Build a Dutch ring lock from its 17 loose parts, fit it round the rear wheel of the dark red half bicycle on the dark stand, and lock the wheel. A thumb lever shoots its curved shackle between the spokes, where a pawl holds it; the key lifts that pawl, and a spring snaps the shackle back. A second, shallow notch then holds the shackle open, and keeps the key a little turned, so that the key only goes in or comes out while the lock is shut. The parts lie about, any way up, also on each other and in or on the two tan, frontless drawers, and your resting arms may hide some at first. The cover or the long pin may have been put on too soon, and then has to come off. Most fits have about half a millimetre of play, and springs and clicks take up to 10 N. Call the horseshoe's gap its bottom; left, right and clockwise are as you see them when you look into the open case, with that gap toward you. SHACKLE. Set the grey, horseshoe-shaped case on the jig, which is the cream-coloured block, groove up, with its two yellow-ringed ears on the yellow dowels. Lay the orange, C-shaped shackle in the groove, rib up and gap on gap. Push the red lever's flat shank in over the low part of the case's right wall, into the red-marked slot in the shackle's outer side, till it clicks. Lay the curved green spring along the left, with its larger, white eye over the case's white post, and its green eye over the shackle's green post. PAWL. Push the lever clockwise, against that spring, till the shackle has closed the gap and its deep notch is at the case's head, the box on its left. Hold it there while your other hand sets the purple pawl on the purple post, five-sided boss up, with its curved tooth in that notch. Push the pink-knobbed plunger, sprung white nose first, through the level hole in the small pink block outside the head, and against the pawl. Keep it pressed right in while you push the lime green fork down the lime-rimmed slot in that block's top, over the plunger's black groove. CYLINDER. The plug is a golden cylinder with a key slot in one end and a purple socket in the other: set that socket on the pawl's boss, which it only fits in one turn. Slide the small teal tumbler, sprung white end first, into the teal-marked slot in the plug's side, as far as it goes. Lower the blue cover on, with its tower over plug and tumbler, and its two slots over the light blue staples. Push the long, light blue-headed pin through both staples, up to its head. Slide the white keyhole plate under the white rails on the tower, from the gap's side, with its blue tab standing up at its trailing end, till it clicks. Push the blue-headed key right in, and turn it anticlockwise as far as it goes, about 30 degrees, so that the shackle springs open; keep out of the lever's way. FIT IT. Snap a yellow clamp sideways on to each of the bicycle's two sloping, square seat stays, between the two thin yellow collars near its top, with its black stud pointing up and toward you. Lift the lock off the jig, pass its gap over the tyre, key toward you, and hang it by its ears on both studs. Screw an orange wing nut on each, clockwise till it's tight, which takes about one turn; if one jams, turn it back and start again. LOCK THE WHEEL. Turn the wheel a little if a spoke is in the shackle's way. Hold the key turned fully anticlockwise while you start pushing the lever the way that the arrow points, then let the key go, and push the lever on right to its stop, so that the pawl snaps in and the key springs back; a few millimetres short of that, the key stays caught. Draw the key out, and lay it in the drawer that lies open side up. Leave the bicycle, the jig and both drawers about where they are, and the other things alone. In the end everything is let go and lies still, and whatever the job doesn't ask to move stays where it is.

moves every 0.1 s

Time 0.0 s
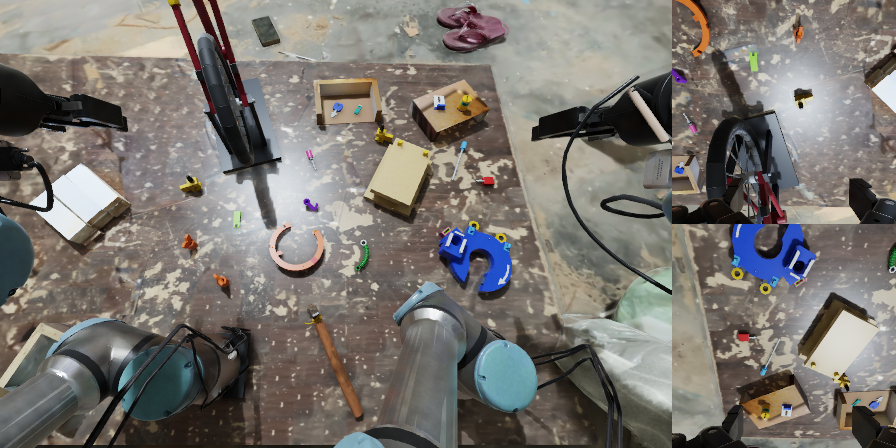C569 R591592320499589546400501497088 L407591317496588548400499494087

R501505499499498499489
R503510498498496499489
R506521495496491498489
R509531493495487497490
R513545489492480495500
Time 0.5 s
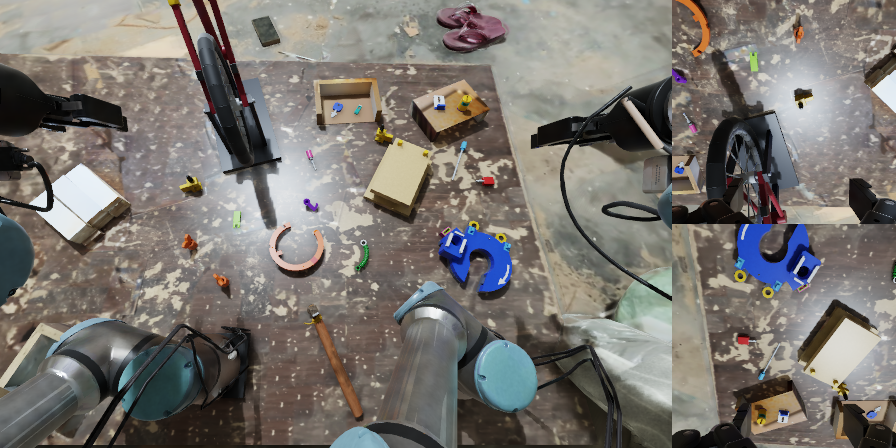C569 R592596319498590544400502490076 L407591317496588548400499494087

R516556486490475494500
R520571483487469492500
R524582480485464491500
R526591478484461490500
R528596476483458490500
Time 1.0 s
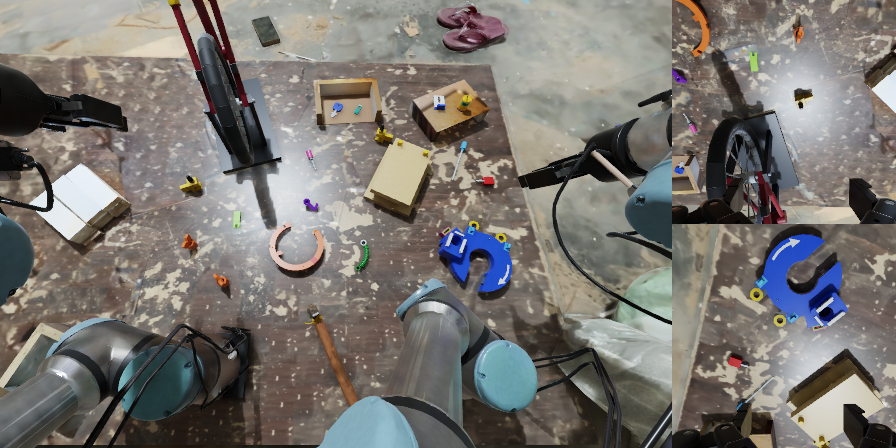C569 R598617314494595530409507459076 L407591317496588548400499494087

R529598476483457490500
R529599475482457490500
R527592477483459490500
R525586478484462491500
R520573481487468492500
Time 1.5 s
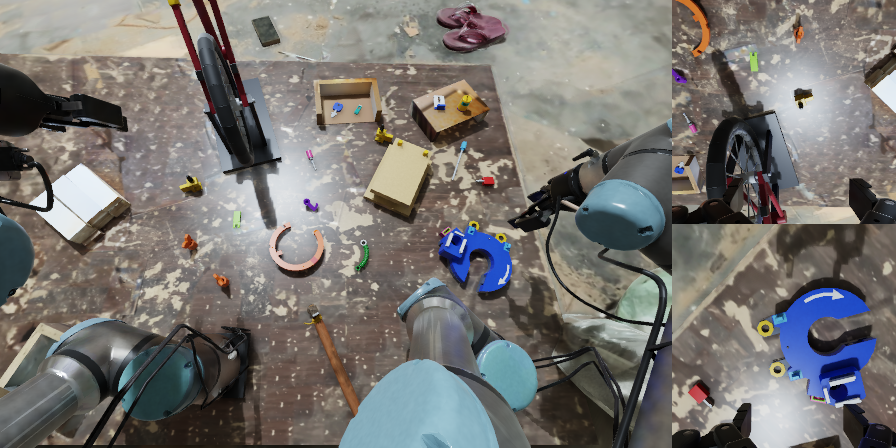C569 R607645307495599510436505424076 L407591317496588548400499494087

R517562484489473494500
R513547488492479495500
R510536491494484496500
R507523494496489498500
R504514496497494498500
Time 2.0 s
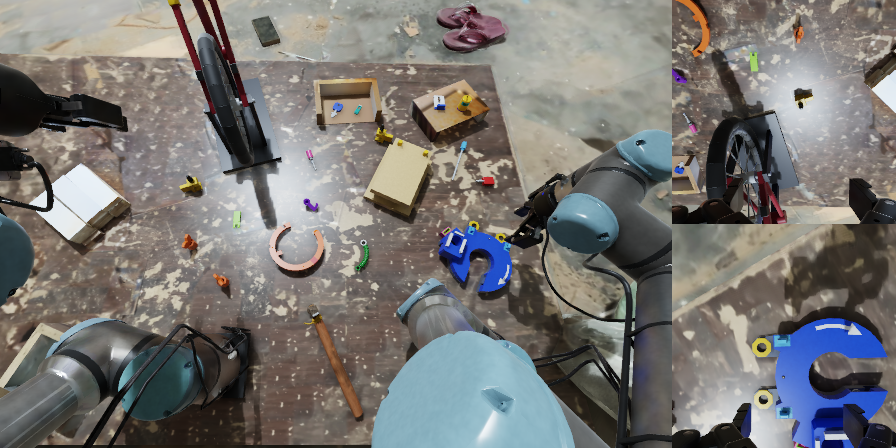C569 R611659304499600502453501412076 L407591317496588548400499494087

R502508498498497499500
R501504499
R500502500
hold
hold
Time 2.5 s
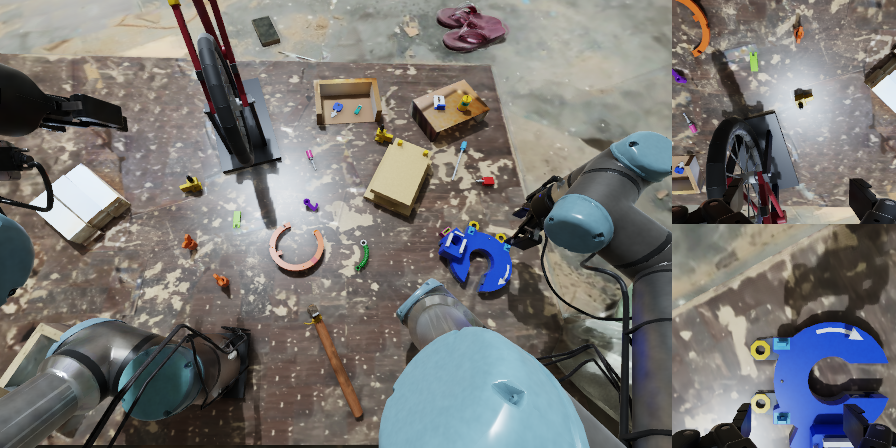C569 R611660303500600500455500411076 L407591317496588548400499494087

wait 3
R500507500
R500514500
R500530500
R500544500
R500557500
R500565500
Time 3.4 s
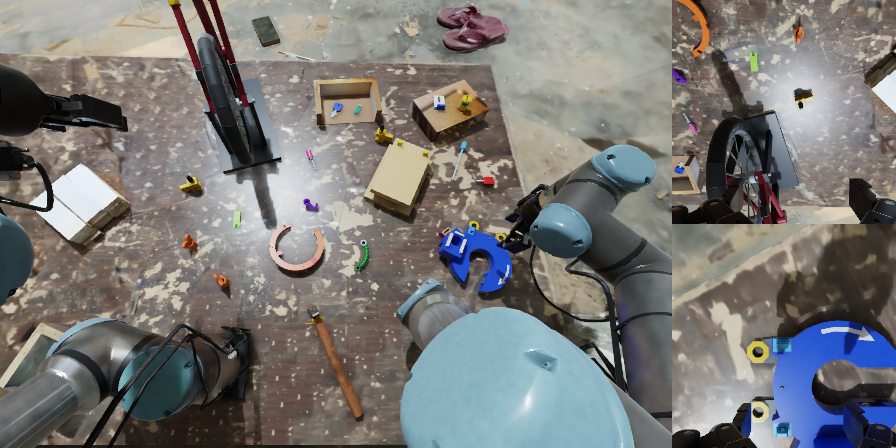C569 R611670304500600500455500411076 L407591317496588548400499494087

R500563500
R500558500
R500546500
R500536499
R500527500
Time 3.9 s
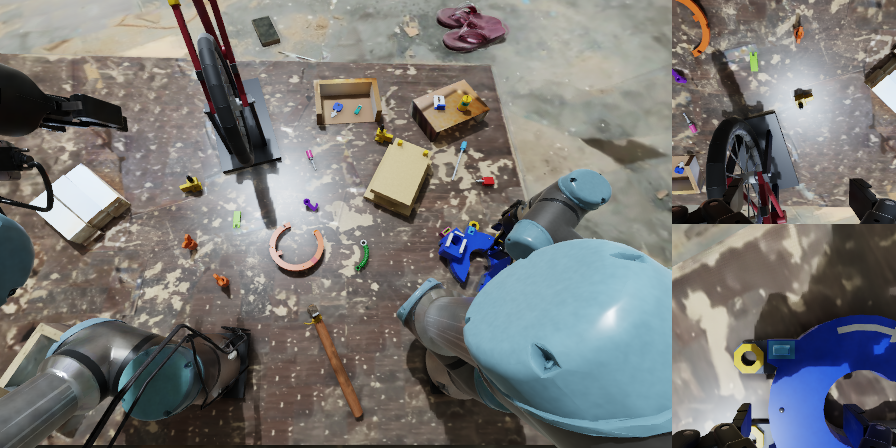C569 R611686304500600500455500411076 L407591317496588548400499494087

R500521500
R500514500
R500509500
R500505500
R500502500
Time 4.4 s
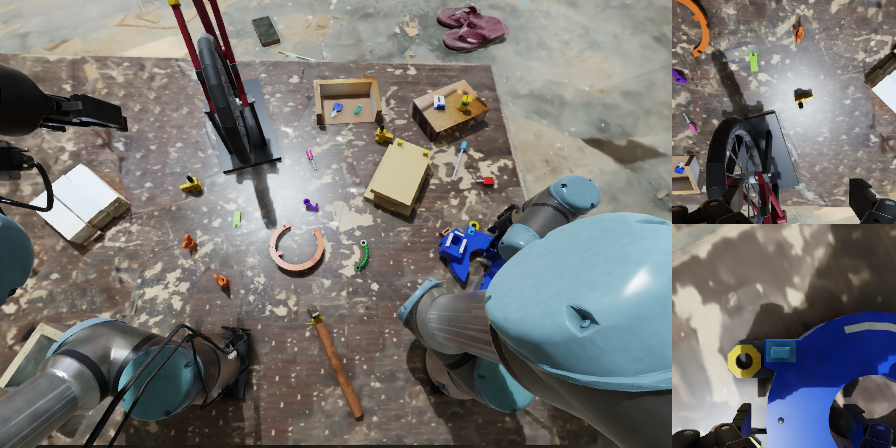C569 R611690304500600500455500411076 L407591317496588548400499494087

hold
hold
hold
R500500500500500500460
R500500500500500500460
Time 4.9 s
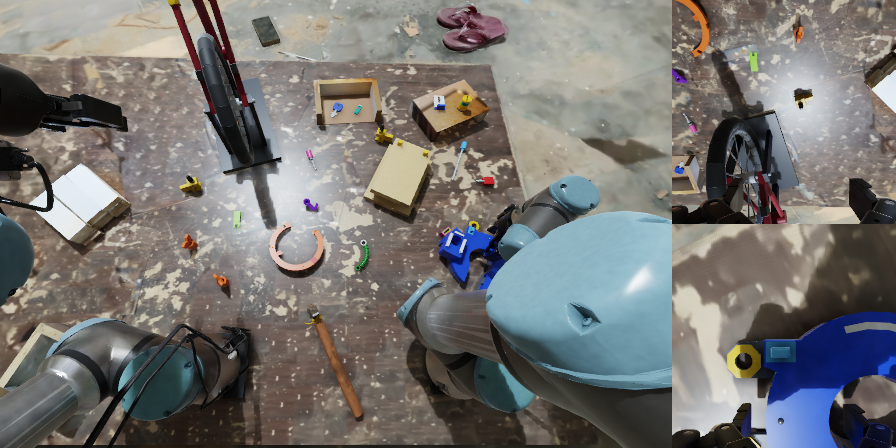C569 R611691304500600500455500411076 L407591317496588548400499494087

R500500500500500500460
hold
R500500500500500500460
R500500500500500500460
R500500500500500500460
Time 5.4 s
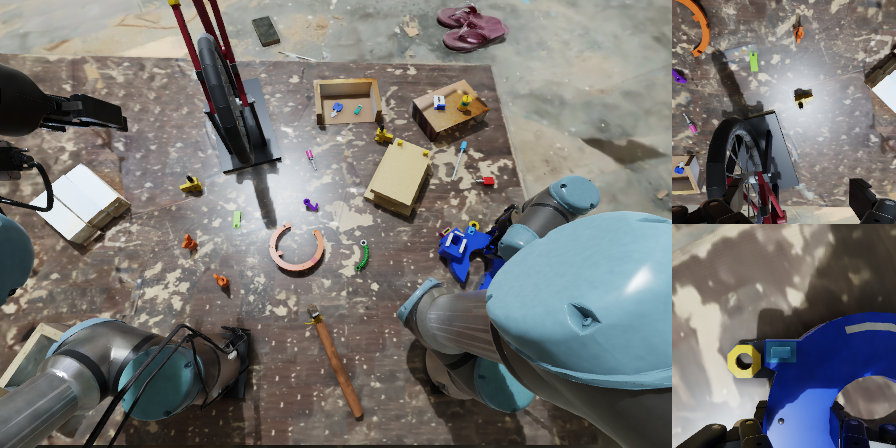C569 R611691304500600500455500411051 L407591317496588548400499494087

R500500500500500500460
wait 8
R500496500
R500493500
R500488500
R501484500
R501480501
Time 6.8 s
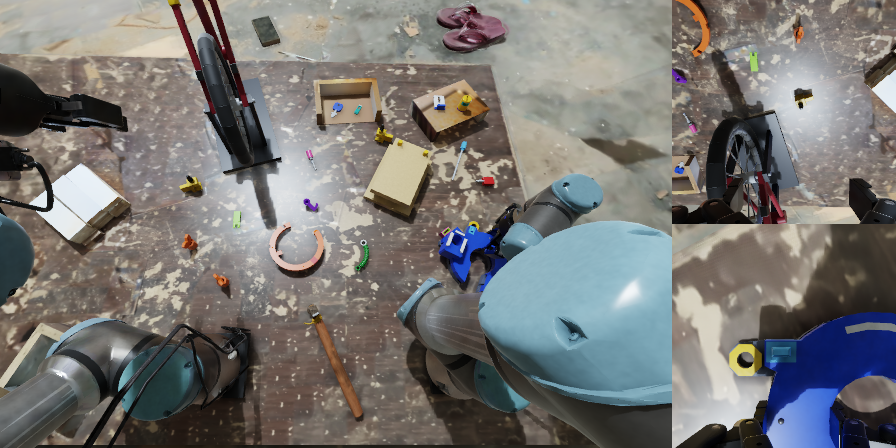C569 R611689303500600500455500411051 L407591317496588548400499494087

R501476501
R501475501
R501476501
R501481500
R501487500
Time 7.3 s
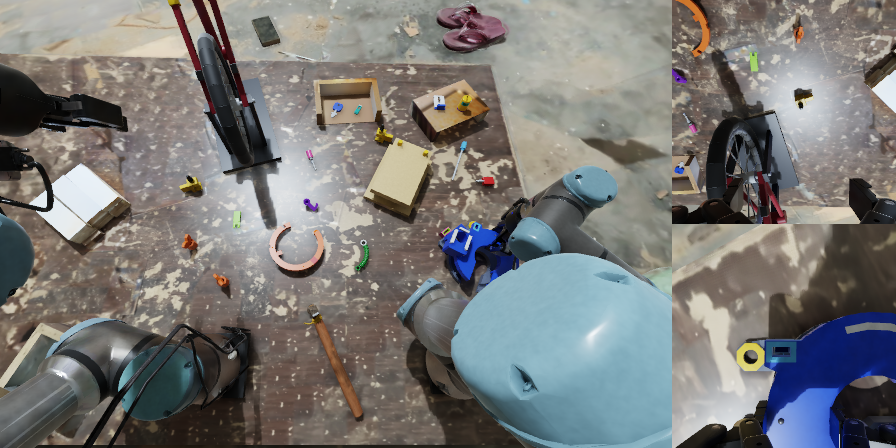C569 R611682303500600500455500411051 L407591317496588548400499494087

R501492500
R501496501
R501497501
hold
hold
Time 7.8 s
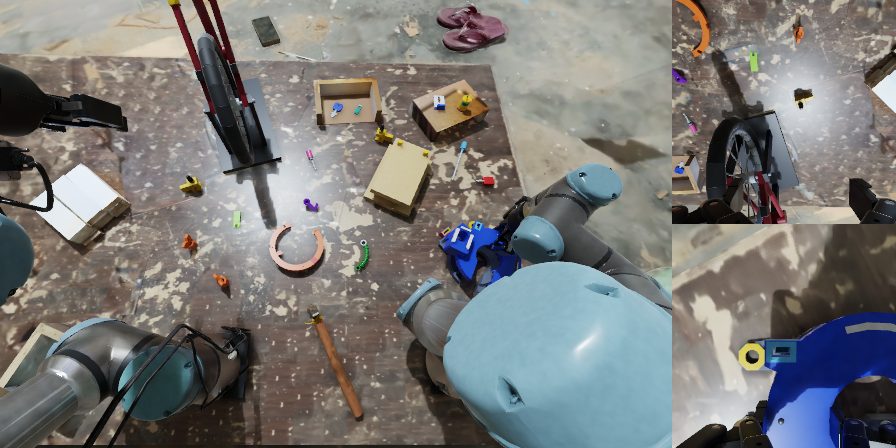C569 R611681303500600500455500411051 L407591317496588548400499494087

hold
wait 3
R499495500
R499489500
R497485499
R494482499500499500490
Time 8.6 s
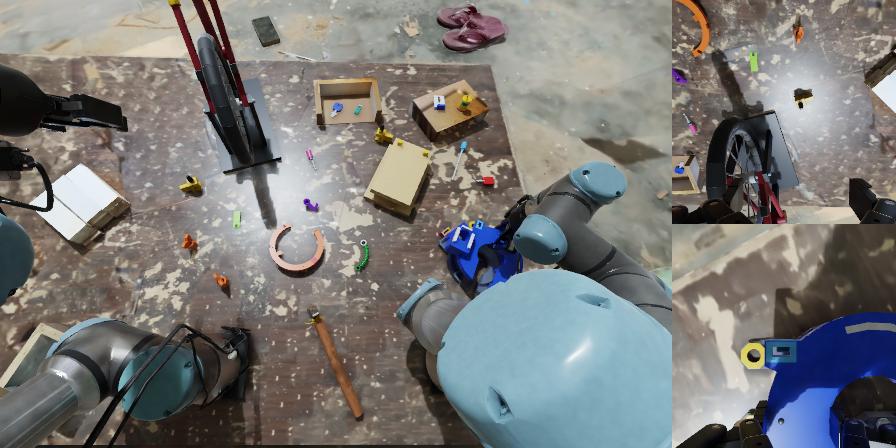C569 R611678303500600500455500411051 L407591317496588548400499494087

R485486496500496500490
R476489494500494500490
R460496491500491500490
R446502487500488500490
R428508483500484500490
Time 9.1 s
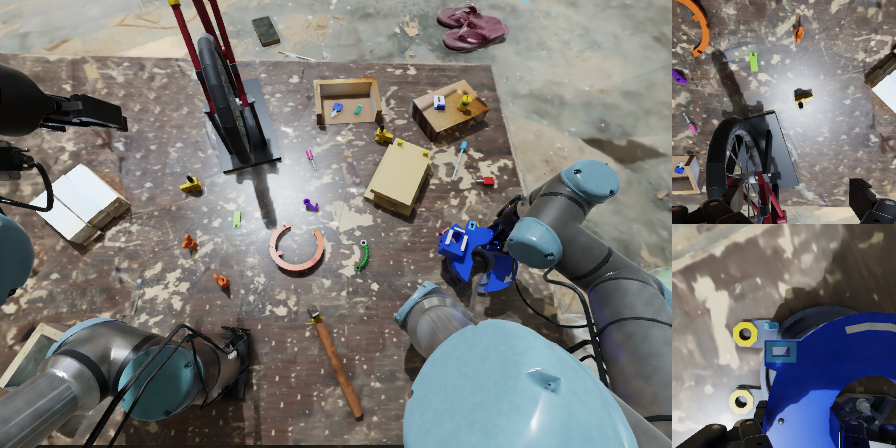C569 R603676302500600500462501408051 L407591317496588548400499494087

R414512480500480500490
R405514477500479500490
R401515476500478500490
R408514476500479500490
R416514478499481500490
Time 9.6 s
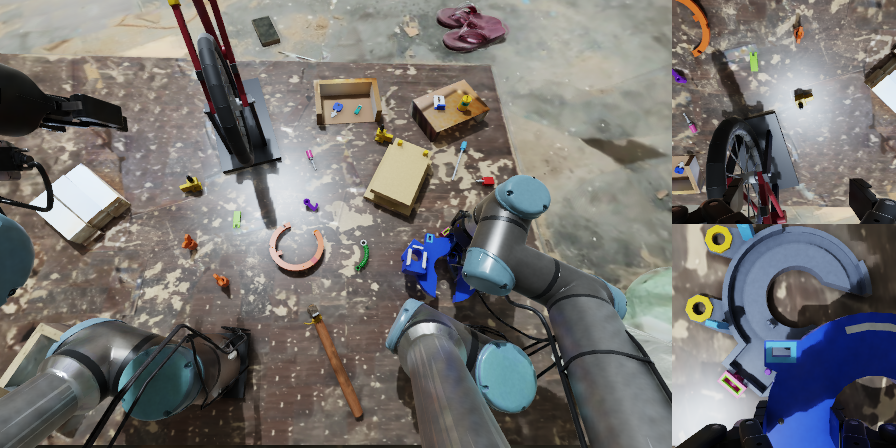C569 R576679295500600501483501401051 L407591317496588548400499494087

R432515482499485500490
R446517485499488500490
R463521489500492500490
R475525492500495500490
R486528495500497500490
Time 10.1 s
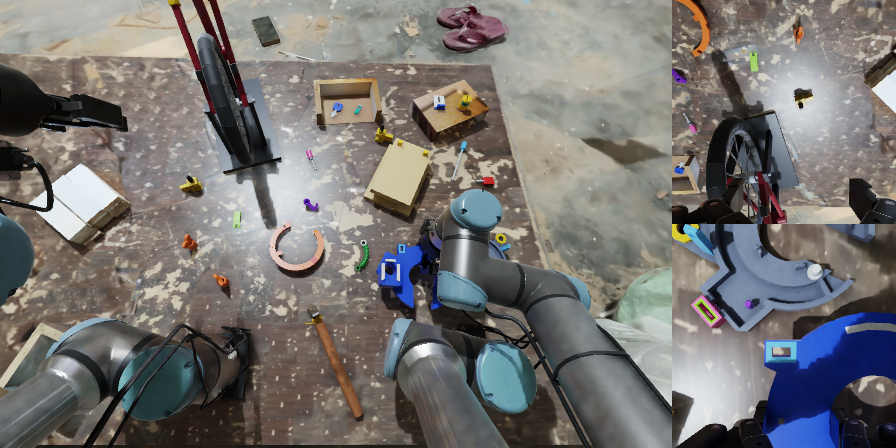C569 R560684291500600501495501400051 L407591317496588548400499494087

R492529497
R496526498
R498523498
R499519498
R499517498
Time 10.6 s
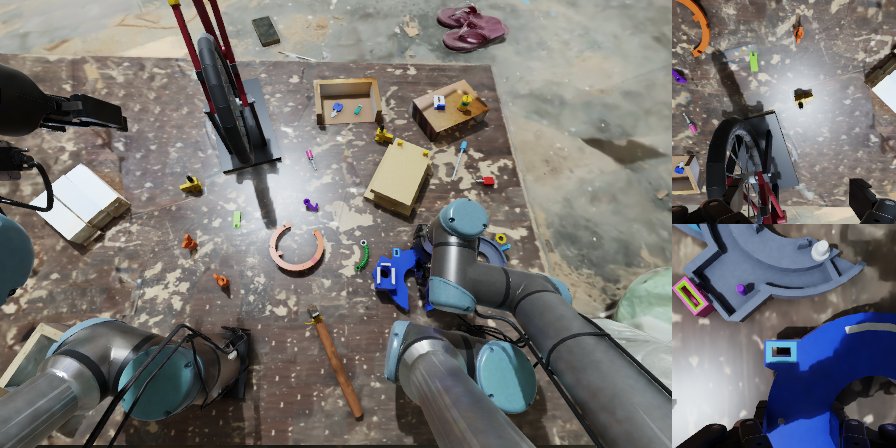C569 R559692291500600501497501400051 L407591317496588548400499494087

R499512498
R500508499
R500505499
R500503499
R500502499
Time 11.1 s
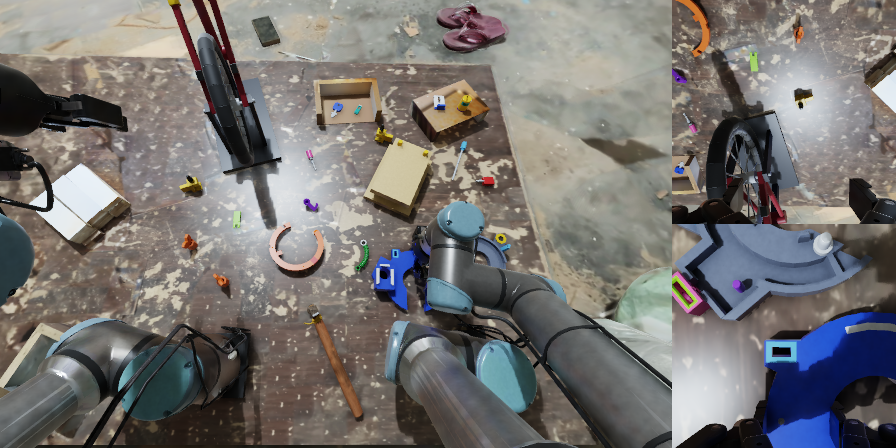C569 R559694291500600501497501400051 L407591317496588548400499494087

hold
hold
hold
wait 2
R500500500500500500514
R500500500500500500512
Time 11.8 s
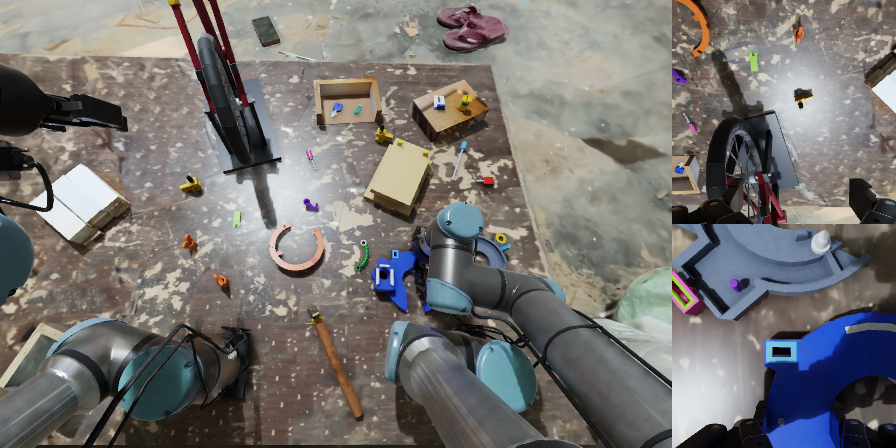C569 R559694291500600500496500400051 L407591317496588548400499494087

R500500500500500500512
R500500500500500500512
R500500500500500500508
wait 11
R500493500
R500486500
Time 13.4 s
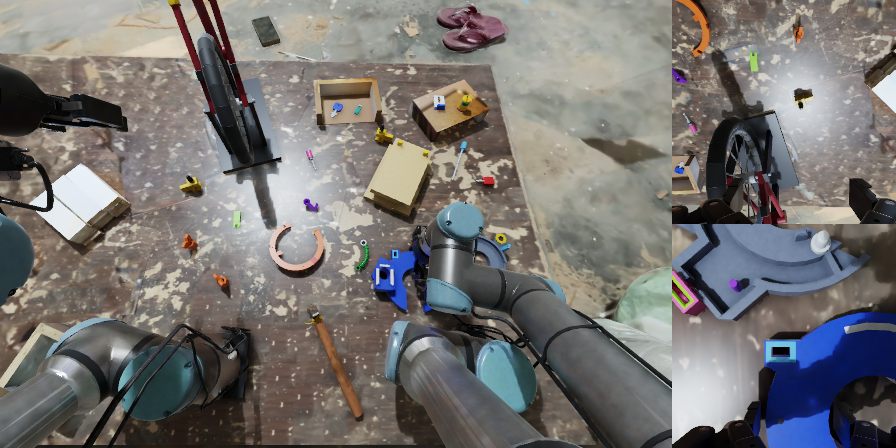C569 R559694291500600500496500400063 L407591317496588548400499494087

R501474501
R502464502
R507462503500501500514
R512462503500502500514
R522467505500504500514
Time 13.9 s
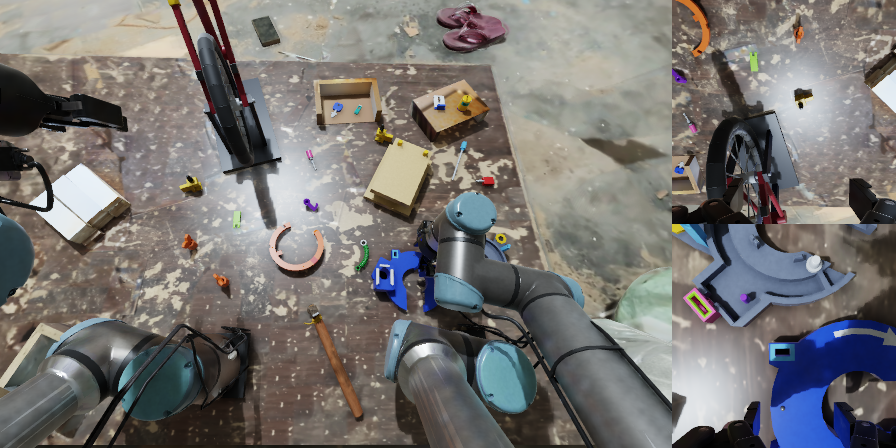C569 R560685291500600500495500400070 L407591317496588548400499494087

R532471507501507500514
R548473511501511500500
R561474514501514500500
R577472517500518500500
R589470520500520500500
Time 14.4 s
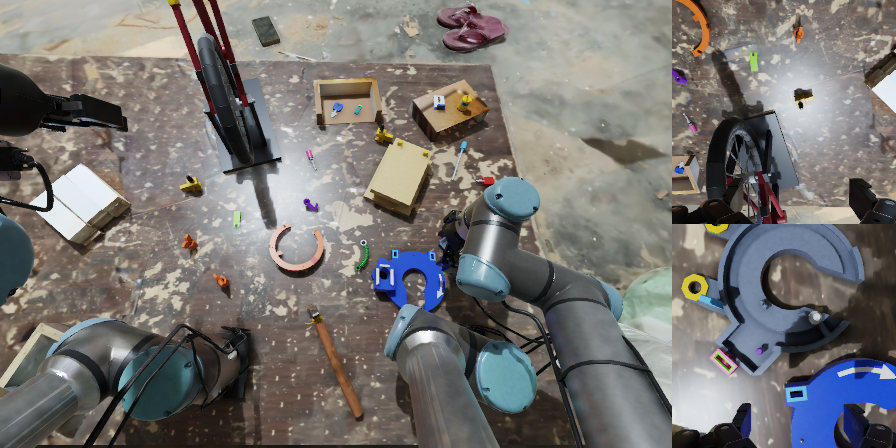C569 R575677295500600501483501401077 L407591317496588548400499494087

R594469520500522500500
R596469520500522500500
R587472518500520500500
R578475516500518500500
R561480512500514500500
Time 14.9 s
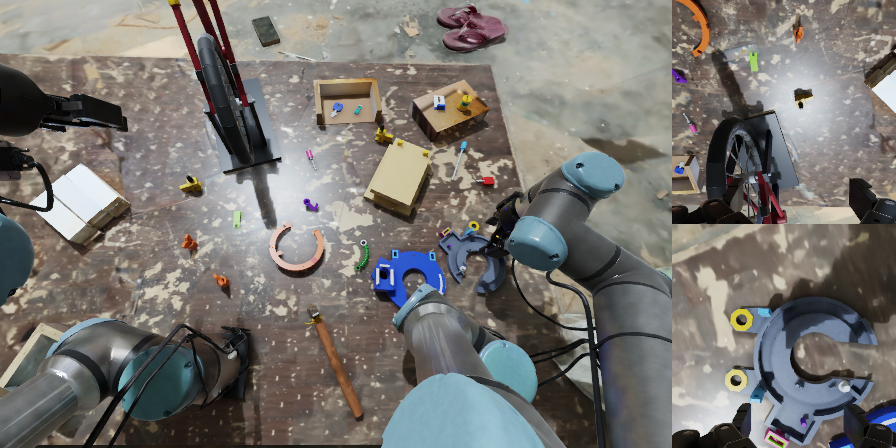C569 R601668301500600500462500408077 L407591317496588548400499494087

R547485509500510500500
R531490506500506500500
R518494503500504500500
R510496502
R505498501
